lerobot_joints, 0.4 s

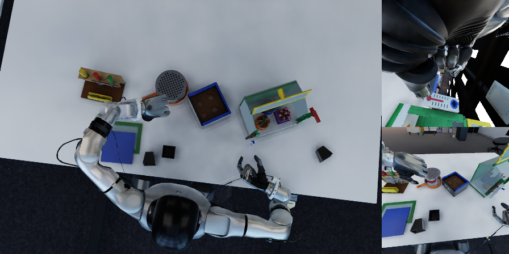R joints -11 -85 81 10 -85 80 -80, 219 -207 62, 95 29 7, 29 -96 3, 38, tips -14 -71 135, -14 -123 132, 0 -81 80, 14 -82 76, 29 -85 72. L joints -87 72 -92 14 20 -51 0, 311 126 112, 13 6 -99, 33 -95 -2, 29, tips -7 72 134, -10 113 132, -1 80 80, 14 84 74, 31 84 74. Camera 85 -33 1461, 14 3 -99, 20 -98 0
{"right_j1.pos": -10.9, "right_j2.pos": -85.4, "right_j3.pos": 81.0, "right_j4.pos": 9.7, "right_j5.pos": -85.0, "right_j6.pos": 79.8, "right_j7.pos": -79.7, "right_grip.pos": 41, "right_thumb_x.pos": -13.6, "right_thumb_y.pos": -71.1, "right_thumb_z.pos": 135.2, "right_index_x.pos": -13.7, "right_index_y.pos": -122.6, "right_index_z.pos": 132.4, "right_middle_x.pos": -0.1, "right_middle_y.pos": -80.9, "right_middle_z.pos": 80.2, "right_ring_x.pos": 14.2, "right_ring_y.pos": -82.1, "right_ring_z.pos": 75.8, "right_little_x.pos": 29.0, "right_little_y.pos": -84.7, "right_little_z.pos": 72.4, "left_j1.pos": -86.8, "left_j2.pos": 71.6, "left_j3.pos": -92.4, "left_j4.pos": 13.9, "left_j5.pos": 20.0, "left_j6.pos": -50.8, "left_j7.pos": 0.2, "left_grip.pos": 32, "left_thumb_x.pos": -6.9, "left_thumb_y.pos": 71.7, "left_thumb_z.pos": 134.0, "left_index_x.pos": -9.8, "left_index_y.pos": 113.2, "left_index_z.pos": 132.0, "left_middle_x.pos": -0.5, "left_middle_y.pos": 80.4, "left_middle_z.pos": 79.5, "left_ring_x.pos": 14.3, "left_ring_y.pos": 83.6, "left_ring_z.pos": 74.0, "left_little_x.pos": 30.7, "left_little_y.pos": 84.2, "left_little_z.pos": 74.4}

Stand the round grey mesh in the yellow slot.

{"right_j1.pos": -10.9, "right_j2.pos": -85.4, "right_j3.pos": 81.0, "right_j4.pos": 9.7, "right_j5.pos": -85.0, "right_j6.pos": 79.8, "right_j7.pos": -79.7, "right_grip.pos": 44, "right_thumb_x.pos": -13.4, "right_thumb_y.pos": -71.6, "right_thumb_z.pos": 135.1, "right_index_x.pos": -13.6, "right_index_y.pos": -122.3, "right_index_z.pos": 132.4, "right_middle_x.pos": -0.1, "right_middle_y.pos": -80.9, "right_middle_z.pos": 80.2, "right_ring_x.pos": 14.2, "right_ring_y.pos": -82.1, "right_ring_z.pos": 75.8, "right_little_x.pos": 29.0, "right_little_y.pos": -84.7, "right_little_z.pos": 72.4, "left_j1.pos": -97.0, "left_j2.pos": 55.6, "left_j3.pos": -90.3, "left_j4.pos": 18.4, "left_j5.pos": 40.8, "left_j6.pos": -65.8, "left_j7.pos": -1.7, "left_grip.pos": 38, "left_thumb_x.pos": -6.8, "left_thumb_y.pos": 72.3, "left_thumb_z.pos": 133.8, "left_index_x.pos": -9.7, "left_index_y.pos": 112.6, "left_index_z.pos": 131.9, "left_middle_x.pos": -0.5, "left_middle_y.pos": 80.4, "left_middle_z.pos": 79.5, "left_ring_x.pos": 14.3, "left_ring_y.pos": 83.6, "left_ring_z.pos": 74.1, "left_little_x.pos": 30.7, "left_little_y.pos": 84.2, "left_little_z.pos": 74.4}
